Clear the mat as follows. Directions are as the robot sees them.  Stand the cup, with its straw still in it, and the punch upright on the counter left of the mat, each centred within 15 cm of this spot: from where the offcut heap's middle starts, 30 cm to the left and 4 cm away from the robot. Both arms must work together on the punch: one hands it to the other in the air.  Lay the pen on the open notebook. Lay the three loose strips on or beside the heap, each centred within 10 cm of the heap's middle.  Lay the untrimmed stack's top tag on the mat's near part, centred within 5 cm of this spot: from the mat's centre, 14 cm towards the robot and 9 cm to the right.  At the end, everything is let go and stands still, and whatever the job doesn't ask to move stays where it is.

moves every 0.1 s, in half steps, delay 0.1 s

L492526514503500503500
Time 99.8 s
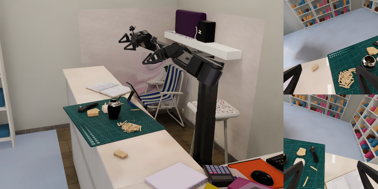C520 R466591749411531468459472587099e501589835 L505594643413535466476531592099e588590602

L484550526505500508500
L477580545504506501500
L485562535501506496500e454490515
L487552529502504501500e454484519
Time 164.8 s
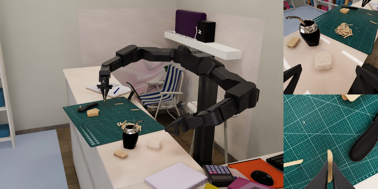C520 R437680727500593463400500501007e482608799 L537660586421543544549500587099e631615600

R501488503
R501488503
R500488500
R500488500
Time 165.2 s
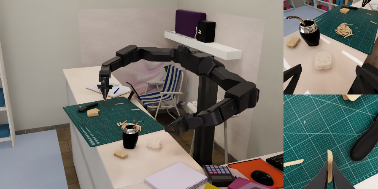C520 R437680727500593463400500501007e482608800 L537660586421543544549500587099e631615600

R500488500
R500488500
R500488500
R500486500
R498486499
R498490499
R498492499
R498494499
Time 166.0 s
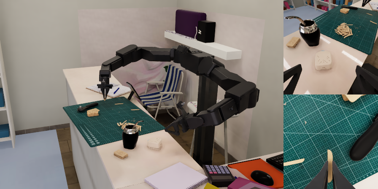C520 R438680727500593463400500500007e482608800 L537660586421543544549500587100e631615600

R498494499
R499494497
R498494499
R498494499
R498492499
R498494499
R499494497
R498494499
R512486473
R526478448500502500500
R540474428
R533478440
R536480439497494501500
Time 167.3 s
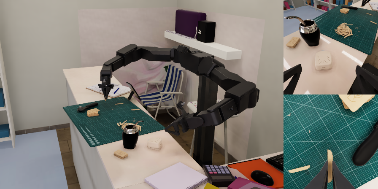C520 R441678721499593463400501503007e481607798 L537660586421543544549500587100e631615600

R532478437
R538474427497498501500
R535476436
R535480441
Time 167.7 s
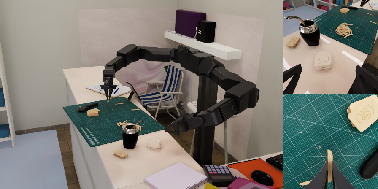C520 R447675710499593463400501504007e481606793 L537660586421543544549500587100e631615600

R532482439
R536478428499500502500
R537478437
R538480439
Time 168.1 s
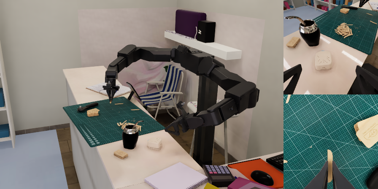C520 R452673700498593463400500505007e480605786 L537660586421543544549500587100e631615600

R532484439
R535482430498500499500
R533484440
R530486443
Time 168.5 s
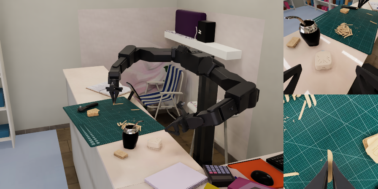C520 R458672689499593463400501505007e480605778 L537660586421543544549500587100e631615600

R529488440
R534488432499502502500
R531488441
R529494445e505510457
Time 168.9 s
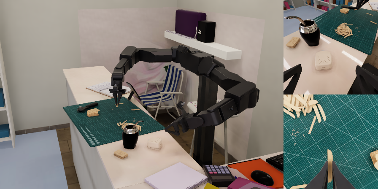C520 R463671680498593463400501507007e481605771 L537660586421543544549500587100e631615600

R524498441e508514452
R526504431
R529514447
R529524451501502498500
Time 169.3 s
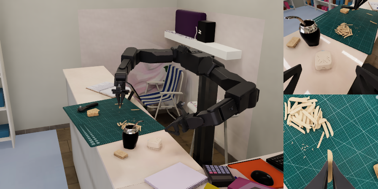C520 R468668669497592462400499506007e482605762 L537660586421543544549500587100e631615600

R524530447
R527534440
R527528450
R522536465
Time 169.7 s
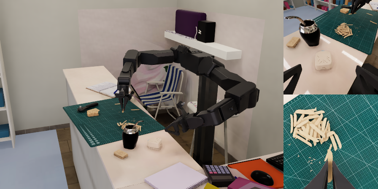C520 R475672657497593462400499506007e485607751 L537660586421543544549500587100e631615600

R507542477
R503546482503506499500
R504542484
R514534480
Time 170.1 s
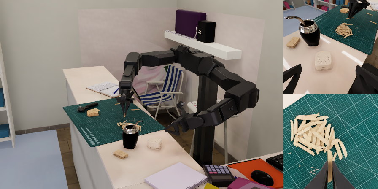C520 R477676652497592462400499507007e487610746 L537660586421543544549500587100e631615600

R508530484
R504528491
R503528493
R504524495
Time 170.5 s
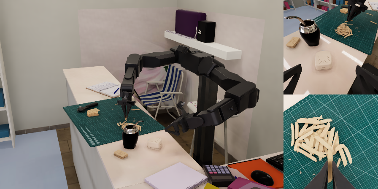C520 R478679650497592462400500507007e488612743 L537660586421543544549500587100e631615600

R503526497
R503528499
R503528499e501526496
R503522499e501524498
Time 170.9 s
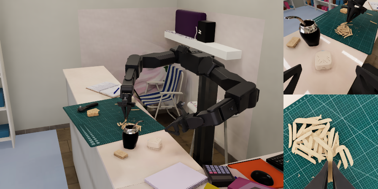C520 R478681650496593462400499507007e488614742 L537660586421543544549500587100e631615600

R506516496
R501508496
R501508496
R501508496
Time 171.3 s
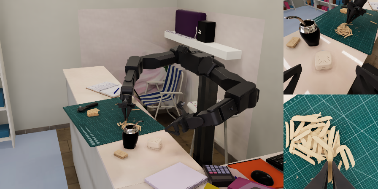C520 R478683650496593463400499507007e488616742 L537660586421543544549500587100e631615600

R503508497
R503508497
R505508498
R504508500
R503508499
R503506499
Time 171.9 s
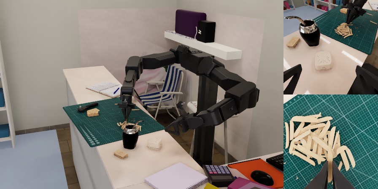C520 R479683649497593463400499507007e489616742 L537660586421543544549500587100e631615600

R500506500
R503506499
R503506499
R503504499
R503506499
R503506499
R503506499
R503504499
R503504499
R503504499
hold
R500504500500500500521
R500502500500500500521
R500500500500502500513
hold
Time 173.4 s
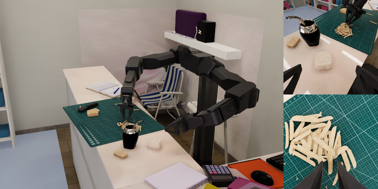C520 R479684649497593463400499508026e489616742 L537660586421543544549500587100e631615600

hold
hold
hold
R497468518501504498514
R493436540501510496514
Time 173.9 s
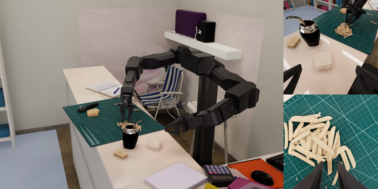C520 R478684650496593463400499509029e488616743 L537660586421543544549500587100e631615600

R491432557502516494508
R473434567504524500500
R483450556504520500500
R496464556503518497500
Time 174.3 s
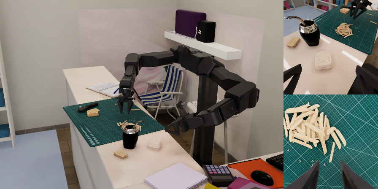C520 R476676660495595468403503525039e485612751 L537660586421543544549500587100e631615600

R493466564506522496500
R487468563506520496500
R480468563503522497500
R485474567505524498500
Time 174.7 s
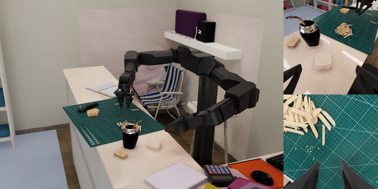C520 R474673672494596474409506542039e482610760 L537660586421543544549500587100e631615600

R487478563505520498500
R485480563505520498500
R485484569505524498500
R484484565505520498500
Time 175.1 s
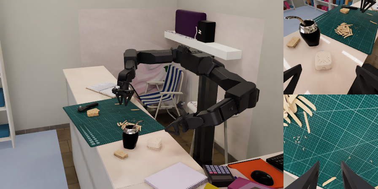C520 R472673683494598480417506556040e481609768 L537660586421543544549500587100e631615600

R486488565505520498500
R483490566505524498500
R486492565506522496500
R483494566508524497500
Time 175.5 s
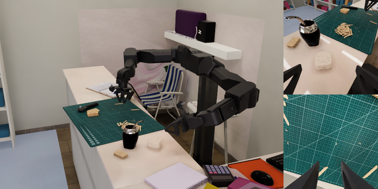C520 R469673696494599485429506570040e480608777 L537660586421543544549500587100e631615600

R485498569508524497500
R487498563505520498500
R485502569506524496500
R487506568508524495500e505482538
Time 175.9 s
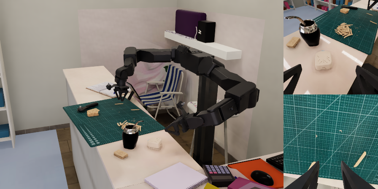C520 R466675710496600491444505583040e480608785 L537660586421543544549500587100e631615600

R489508564508522497500e504482534
R486498542506512502500
R491490531502508501500
R491490531502510501500
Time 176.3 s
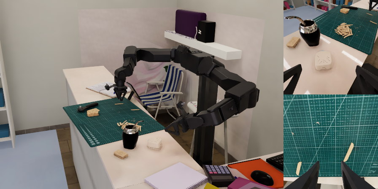C520 R464678720498600497455502589040e480608790 L537660586421543544549500587100e631615600

R489492534503512499500
R491494531503510499500
R493496523503508499500
R493496523503508499500
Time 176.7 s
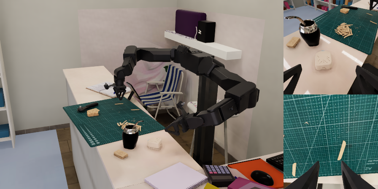C520 R463678724499600498462501593040e480608793 L537660586421543544549500587100e631615600

R493496523503508499500
R493498525503508499500
R493498523502506501500
R495498519e504484512
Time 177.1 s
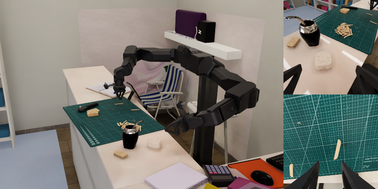C520 R462679727500600500466500594040e481607794 L537660586421543544549500587100e631615600

R497498514e503484508
R494490511
R492482505
R492484505
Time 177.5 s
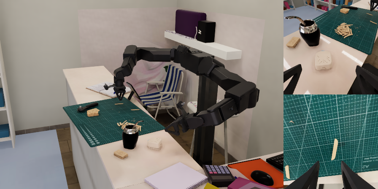C520 R463680729501600501468500595040e481607795 L537660586421543544549500587100e631615600

R493486506
R493486506
R493486506
R493486506
R493486506
R496488505
R499494502
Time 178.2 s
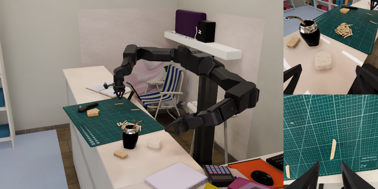C520 R462679730500600500468500595040e481606795 L537660586421543544549500587100e631615600

hold
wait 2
R499520502
R497534503
R500542506
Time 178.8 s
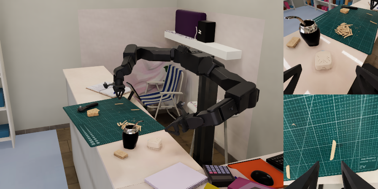C520 R461679729498600499467500594040e481606795 L537660586421543544549500587100e631615600

R501546509
R498546510
R495538509501502496500
R496534509
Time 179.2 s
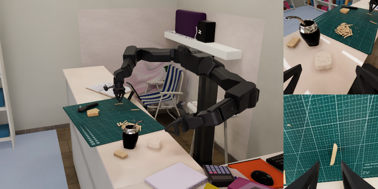C520 R461683729499600499465501594040e481609795 L537660586421543544549500587100e631615600

R496534511
R496534511
R496534509
R496532509
